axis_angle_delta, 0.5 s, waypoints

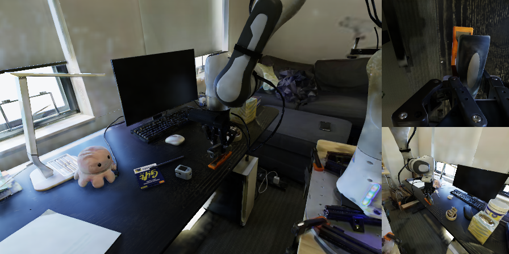R 444 19 89, -1 -1 -100, 99 -11 -1, 32. Camera 162 615 506, 51 -74 -44, -84 -54 -5

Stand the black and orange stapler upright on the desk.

position: 0.4 0.2 -0.2; rotation: 0.21 -0.27 -0.94 2.8; gripper: 0.0
